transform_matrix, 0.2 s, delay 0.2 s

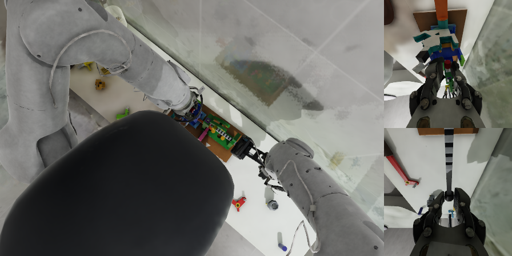R 342 -192 96, 2 0 -100, 100 5 2, 22. L 325 108 117, 16 -17 -97, 99 4 15, 15. Camera 156 -38 994, 14 12 -98, 65 -76 0
right matrix: -0.047 0.999 0.023 0.342 0.999 0.047 -0.001 -0.192 -0.002 0.023 -1.000 0.096; gripper: 0.022
left matrix: -0.014 0.987 0.158 0.325 0.984 0.042 -0.174 0.108 -0.178 0.153 -0.972 0.117; gripper: 0.015

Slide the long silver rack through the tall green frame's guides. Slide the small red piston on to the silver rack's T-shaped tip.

right matrix: -0.046 0.998 0.036 0.342 0.999 0.047 -0.003 -0.178 -0.004 0.035 -0.999 0.097; gripper: 0.000
left gripper: 0.000
